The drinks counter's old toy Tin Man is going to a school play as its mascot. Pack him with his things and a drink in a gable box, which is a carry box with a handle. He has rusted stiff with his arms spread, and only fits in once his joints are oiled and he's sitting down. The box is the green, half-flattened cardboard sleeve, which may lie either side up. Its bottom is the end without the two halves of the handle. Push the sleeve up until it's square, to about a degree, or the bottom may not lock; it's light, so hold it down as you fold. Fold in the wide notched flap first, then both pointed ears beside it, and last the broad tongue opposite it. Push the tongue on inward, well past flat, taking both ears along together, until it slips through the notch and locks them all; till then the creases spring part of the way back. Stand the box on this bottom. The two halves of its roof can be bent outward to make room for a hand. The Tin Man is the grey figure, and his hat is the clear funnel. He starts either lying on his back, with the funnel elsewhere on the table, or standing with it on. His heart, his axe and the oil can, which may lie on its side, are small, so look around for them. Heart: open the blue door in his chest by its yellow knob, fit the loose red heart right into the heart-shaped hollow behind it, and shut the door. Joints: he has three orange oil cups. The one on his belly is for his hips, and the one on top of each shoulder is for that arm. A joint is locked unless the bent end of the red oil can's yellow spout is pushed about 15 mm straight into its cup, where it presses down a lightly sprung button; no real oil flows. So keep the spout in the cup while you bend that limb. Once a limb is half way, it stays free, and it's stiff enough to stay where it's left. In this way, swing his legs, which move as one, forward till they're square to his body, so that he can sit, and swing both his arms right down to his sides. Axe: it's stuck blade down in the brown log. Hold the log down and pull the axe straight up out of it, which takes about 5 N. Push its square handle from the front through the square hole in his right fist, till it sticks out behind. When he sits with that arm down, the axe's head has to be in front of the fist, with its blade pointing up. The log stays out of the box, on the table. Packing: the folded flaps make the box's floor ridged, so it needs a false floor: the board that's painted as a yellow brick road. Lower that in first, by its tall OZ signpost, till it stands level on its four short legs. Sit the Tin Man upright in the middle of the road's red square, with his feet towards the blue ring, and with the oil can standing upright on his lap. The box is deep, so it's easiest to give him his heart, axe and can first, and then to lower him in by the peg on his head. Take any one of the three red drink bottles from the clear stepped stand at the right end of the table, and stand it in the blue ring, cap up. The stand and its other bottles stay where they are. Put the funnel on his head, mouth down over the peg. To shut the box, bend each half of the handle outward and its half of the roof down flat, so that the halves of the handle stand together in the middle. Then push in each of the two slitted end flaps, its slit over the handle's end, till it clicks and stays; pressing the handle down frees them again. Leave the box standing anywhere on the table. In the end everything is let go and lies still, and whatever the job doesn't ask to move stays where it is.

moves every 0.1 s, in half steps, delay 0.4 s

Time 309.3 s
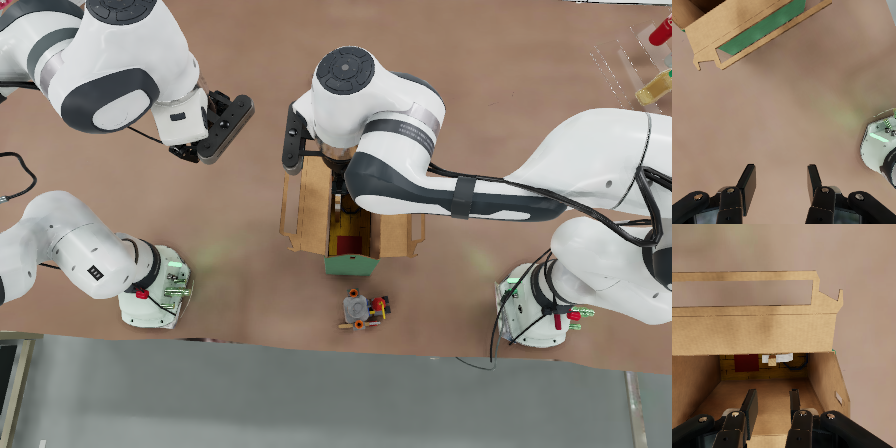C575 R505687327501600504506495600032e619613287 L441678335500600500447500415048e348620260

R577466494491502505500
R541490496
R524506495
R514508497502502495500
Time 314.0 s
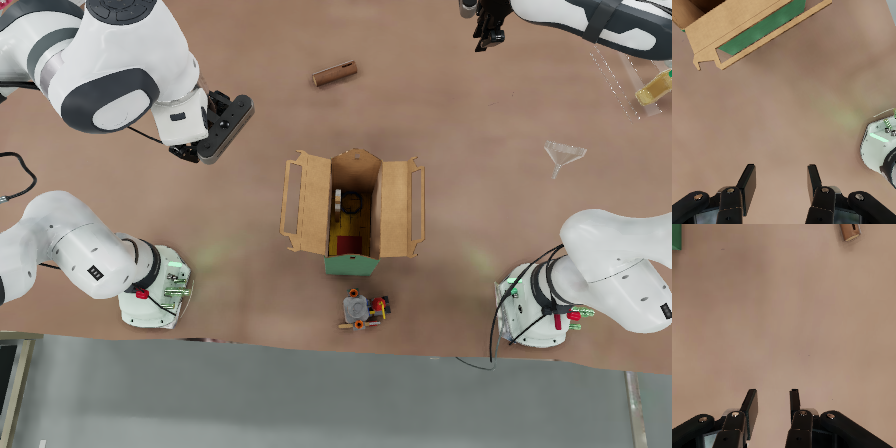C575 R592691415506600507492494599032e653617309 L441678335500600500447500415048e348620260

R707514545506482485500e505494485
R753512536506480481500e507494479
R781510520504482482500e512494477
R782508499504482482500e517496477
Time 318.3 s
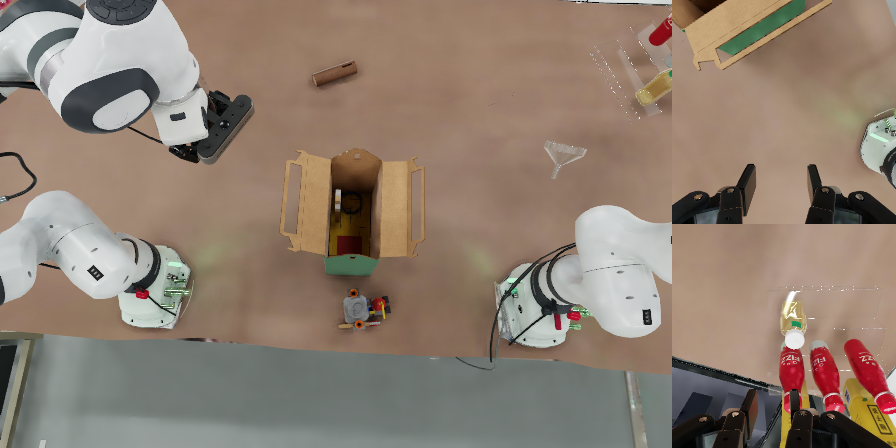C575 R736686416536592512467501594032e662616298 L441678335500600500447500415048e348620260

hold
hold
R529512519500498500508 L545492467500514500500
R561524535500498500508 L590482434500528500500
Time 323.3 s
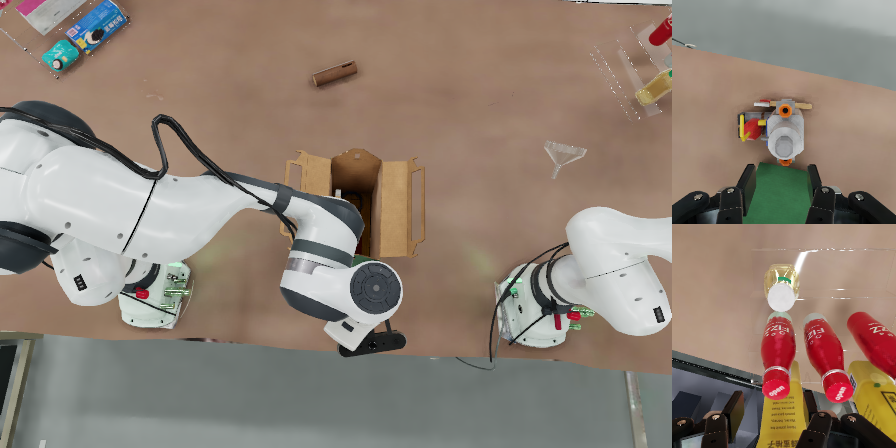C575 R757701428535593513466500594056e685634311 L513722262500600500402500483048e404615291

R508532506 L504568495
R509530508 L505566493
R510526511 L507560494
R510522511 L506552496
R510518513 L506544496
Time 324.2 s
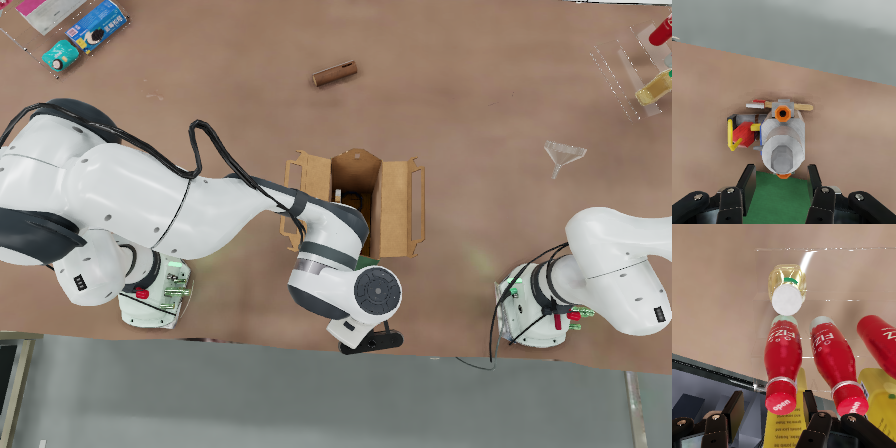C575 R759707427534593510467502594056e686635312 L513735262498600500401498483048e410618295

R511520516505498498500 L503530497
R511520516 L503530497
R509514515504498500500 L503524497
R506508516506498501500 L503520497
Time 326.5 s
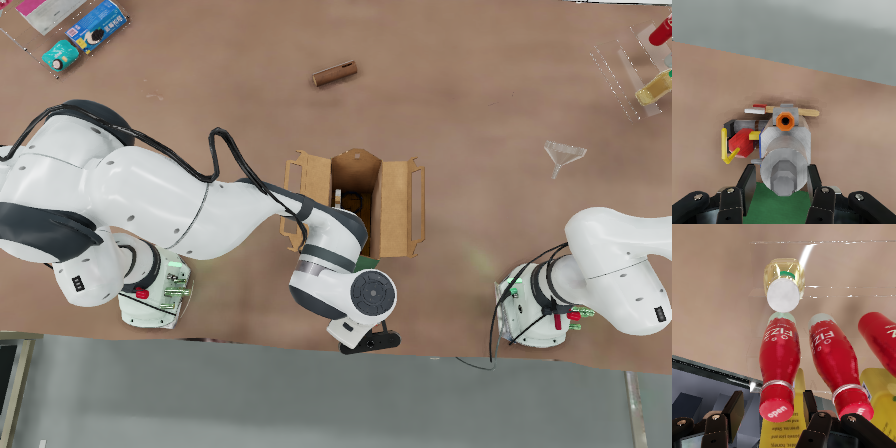C575 R761710429536593512467501594056e687637312 L514742262500600500401500483048e413619295

R499500502502500501468 L497496501500502500474
R499502502502500501470 L497496501500502500477
R499502502502500501470 L497496501500502500477
R499502502502500501470 L497496501500502500477
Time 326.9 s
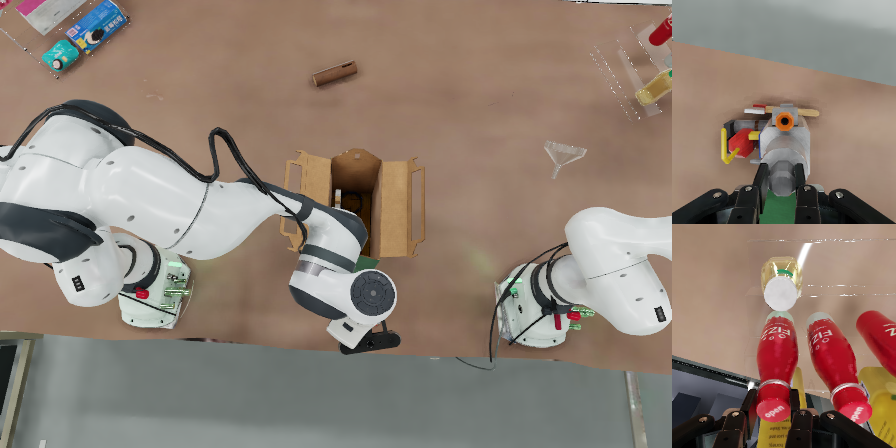C575 R761710430535593512467500594030e687637312 L513742262500600500401500483023e413619295

L497496501
L497496501
hold
hold
R499486502 L500474500
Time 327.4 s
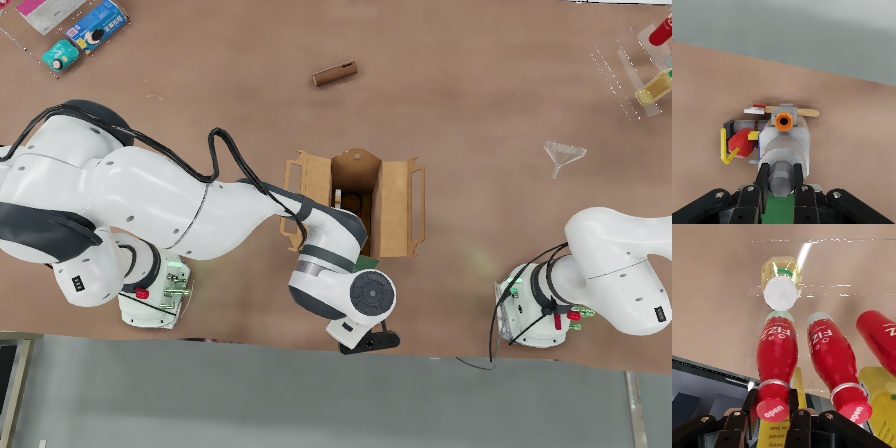C575 R761710430535593512467500594030e687637312 L513742262500600500401500483023e413619295

R499472502 L500452500
R499456502 L502430501
R499442502 L504412502
R498392495 L507382499
R497348486 L509358495
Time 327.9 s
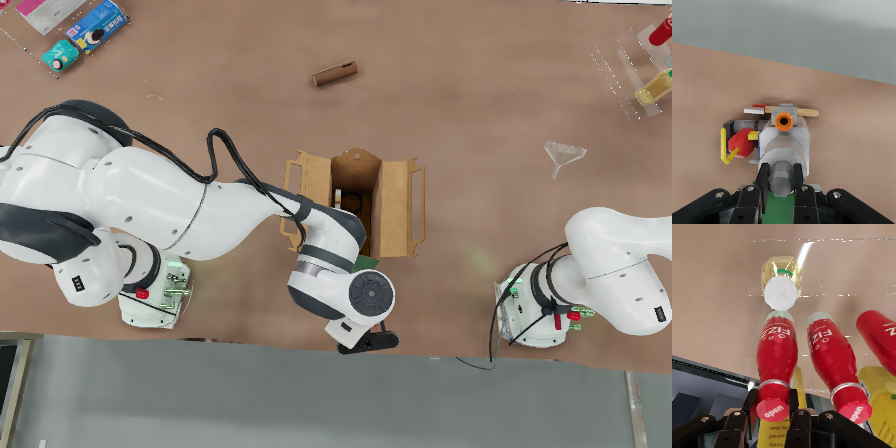C575 R761710430535593512467500594030e687637313 L513741262500600500401500484023e411618295

R484314476 L510342493
R471296466494496499490 L510336493
R427316462493492501490 L508336492
R388346462492488503490 L508338492
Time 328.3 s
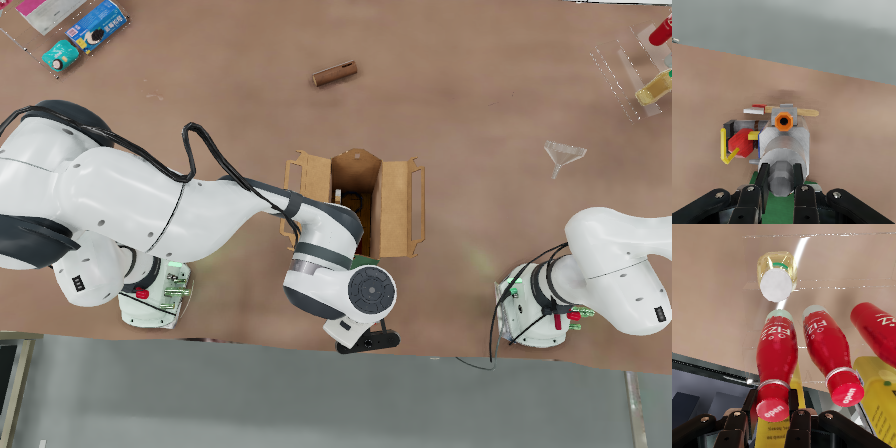C575 R762703431535592514468498595030e686636312 L512730262499600500401499484023e405616292

R351392461491482505490 L510342493
R330426454489478504490 L511342494
R322454444486476503490 L513344495
R322468438485476500490 L515342496
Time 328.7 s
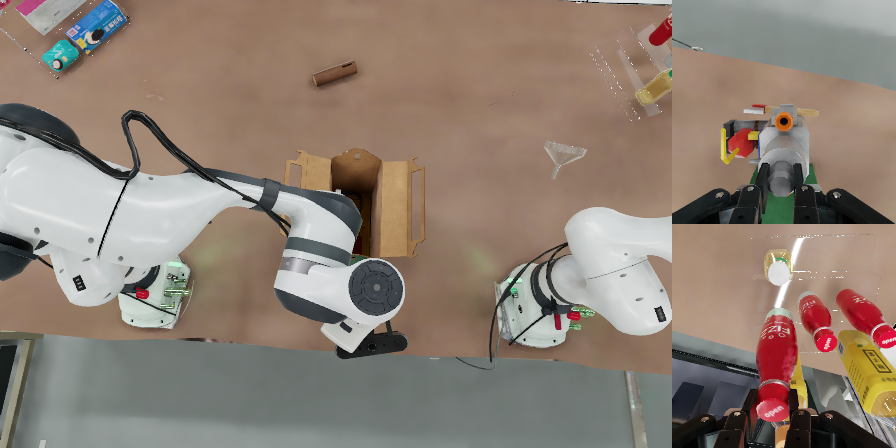C575 R757677429536592516467496594030e680630310 L512708262500600501401500484023e398613288

R324474438486478496490 L515350496496484500490
R329474443487478494490 L515356496496468500490
R333478449488478493490 L517364496496450500490
R335480454489478491490 L518368495496440500490
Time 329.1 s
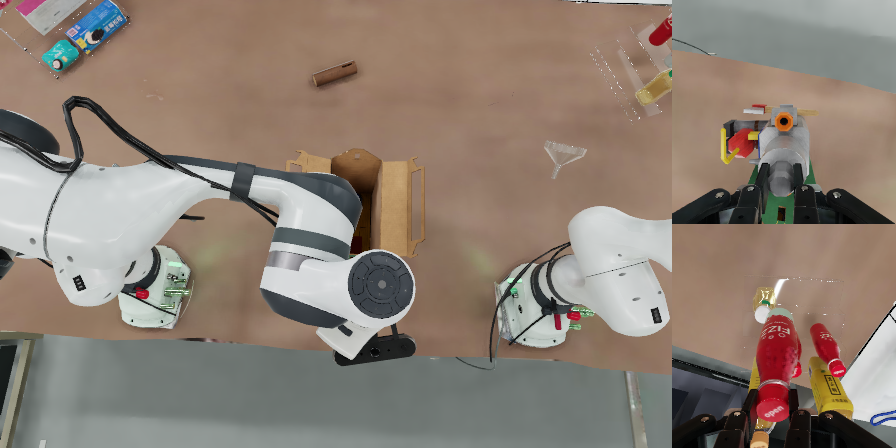C575 R731667428529594519457495590030e668621304 L511687261500600502401501484023e394612286

R338482462490478489490 L521374507496434500490
R339484469490478487490 L525378518496432500490
R342484477492478488490 L529398550496430500490
R341484483493478490490 L528416576496430500490
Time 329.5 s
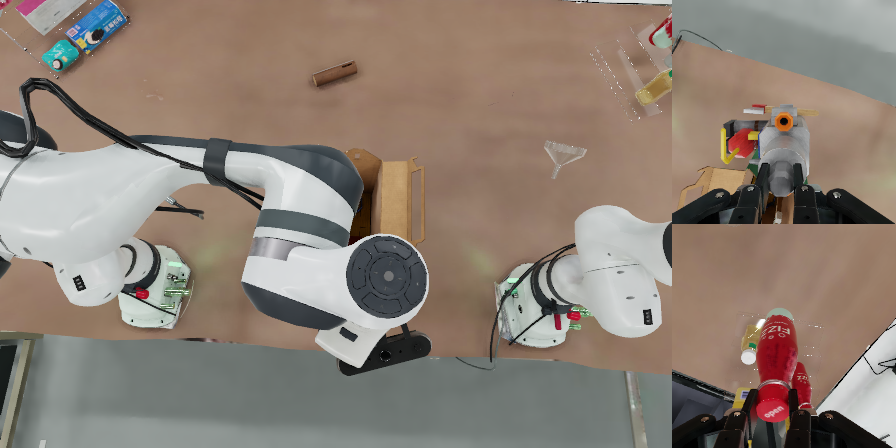C575 R704663425523595521447494585030e648613298 L510667261500600502406501467023e394612286

R338484486494478493490 L528446602496430500490
R335486487493476495490 L523468617497430501490
R334488486493476497490e445508472 L521482623497430501490
R332488485492476499490e458506475 L514490622497428501490
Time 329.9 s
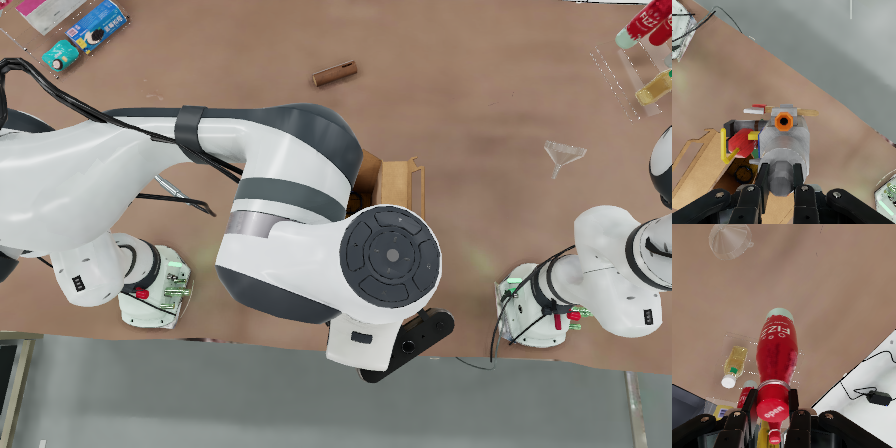C575 R678661425524594522439497579030e627612296 L509652264501600501421501439023e396612288

R329490482491478500490 L510490618497428501490
R331490478490480502490 L506490616498430499490
R328488469490480502490 L502494615498430499490
R325486461492478503490 L501498614496430498490
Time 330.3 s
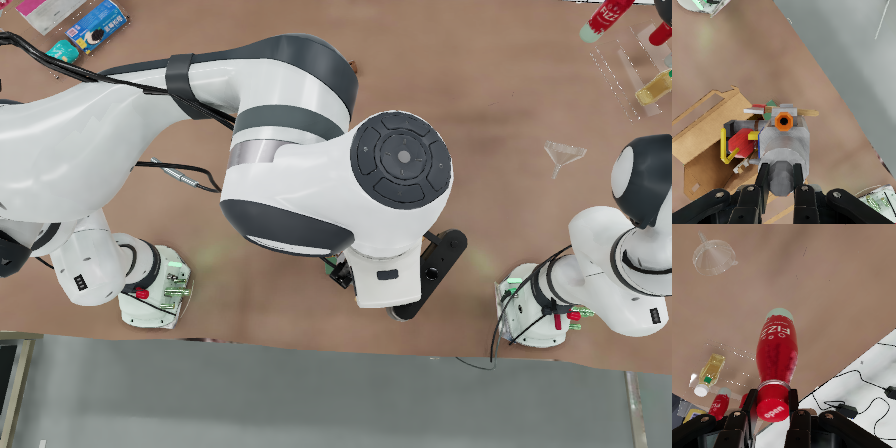C575 R653659426524594526430498571030e616613292 L510650281500600501445501416023e397613290

R326486448493478501490 L500498579496448498490
R328486438494480499490 L502496545496466498490
R332486431492480499490 L504496515499480497490
R336486426492480499490e462512457 L505494502499488497490
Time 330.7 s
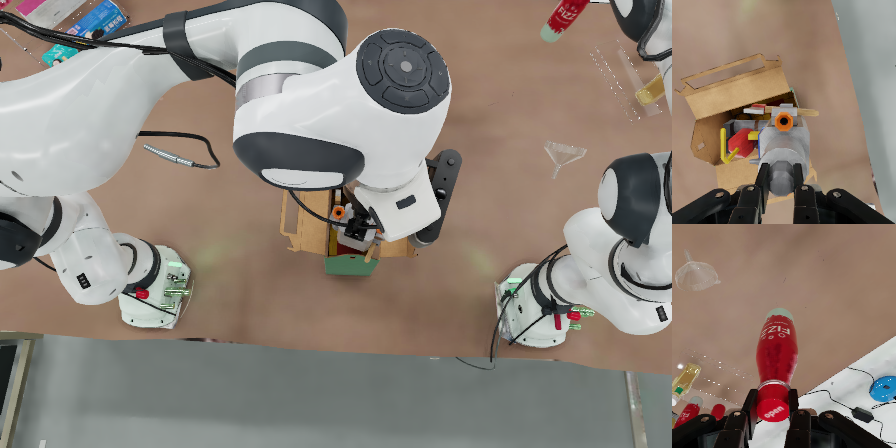C575 R628658425520594528423498563030e611614288 L510650298499600501475501403023e397613293

R338486425492480499490 L506494501499490497490
R338488427494480499490 L508494501499492497490
R338490427494480499490 L510494502497492497490
R336492426495480498490 L512494503497492497490
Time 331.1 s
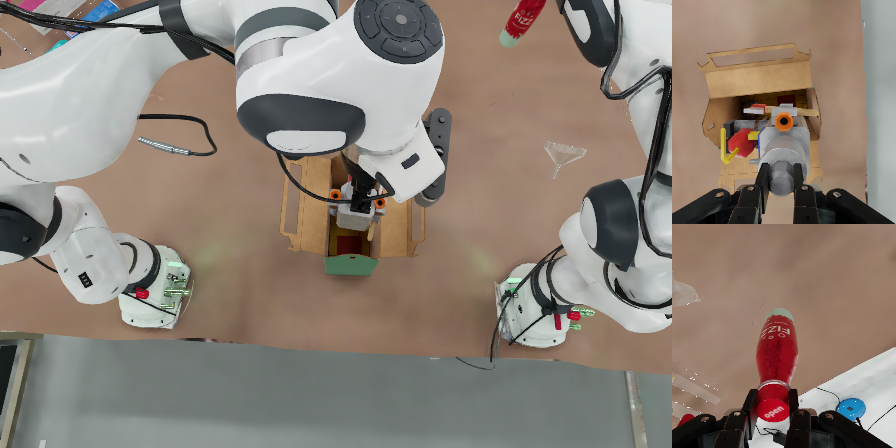C575 R601657419517594530416497554030e606616282 L509650303499600501486501401023e397613294

R387494444493486497490 L511494505497492497490
R437496459492492499490e493504501 L512494507499492497490
R480498476490498498490 L512494507499492497490
R498500484489500500490 L512494507499492497490
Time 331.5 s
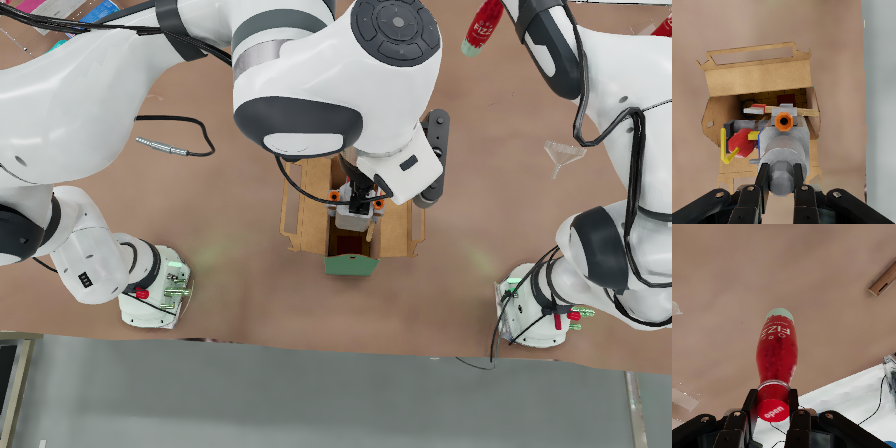C575 R577655411513594533411497545030e602617277 L509650303499600501487501401023e396613294

R500500485489500500490 L512494507499492497490
R498498484491500500490 L512494507499492497490
R496498483492500499490 L512494507499494497490
R496498483492500499490 L512494507
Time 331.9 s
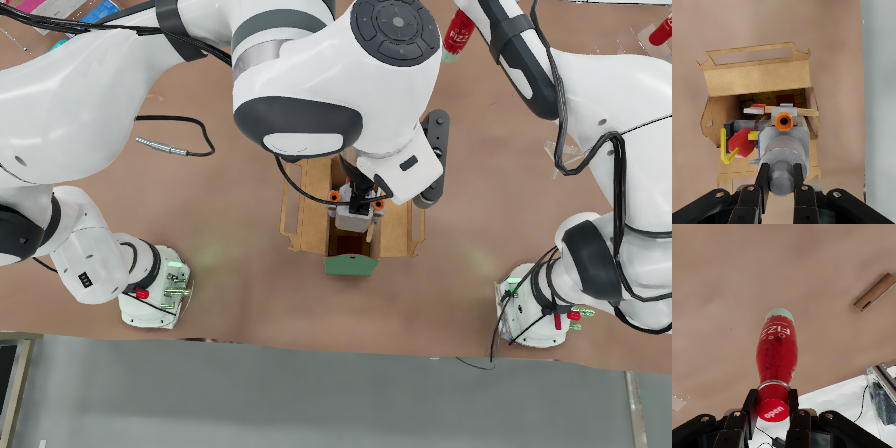C575 R569655407513593534409497542030e600618275 L509650303499600501487500401023e396613294

R496498483492498499490 L513496506
R496498483492498499490 L511496505
R496498483492498499490 L511496505
R496498483492498499490 L511496505
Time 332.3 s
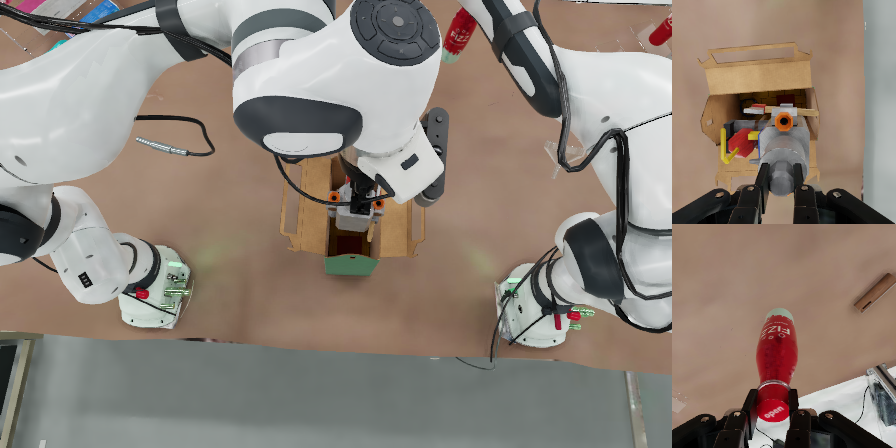C575 R569655408512593533409497542030e600618275 L509650303499600501489501401023e396613294

R496498483492498499490 L511496505
R496496485492498499490 L511496505
R495498491494498499490 L512496503
R497498497 L510498502
L508500501
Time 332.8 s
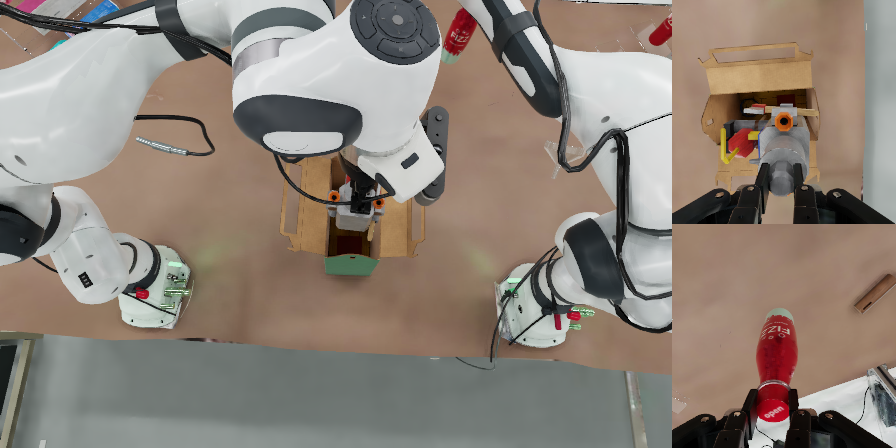C575 R569655407513594532409498542030e600618275 L509650303499600501490501401023e396613294

L506502501
L504502500
L504500500
L505500498
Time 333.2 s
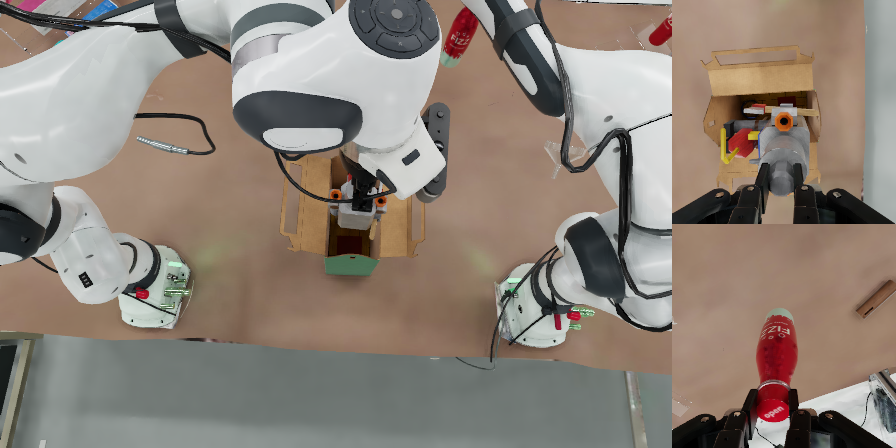C575 R569654405513594531409498542030e601618276 L510649304500600500490500400023e397613294

L505500498
L504502500
L504502500
L504502500
L506508501
